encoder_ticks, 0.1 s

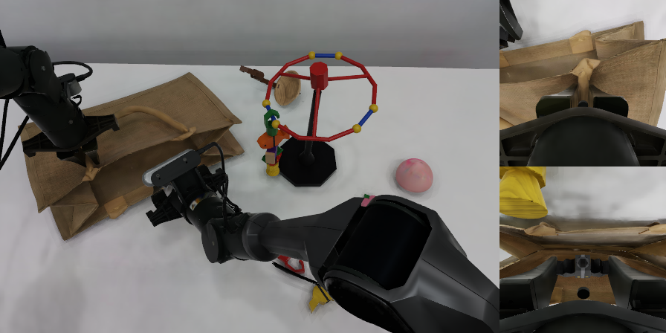R joints 50 142 -83 39 -28 -26, 377 164 68, 69 53 -49, -61 79 0, 55. L joints -1 114 -77 -1 52 -20, 392 302 117, 7 -3 -100, -35 93 -5, 11. Camera 4 1 698, 54 4 -84, 3 -100 -2
2617,3669,1098,2487,1733,1751,55,2040,3346,1169,2037,2636,1826,11

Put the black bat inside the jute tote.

2612,3737,964,2613,1759,1640,14,2040,3346,1169,2037,2636,1826,0
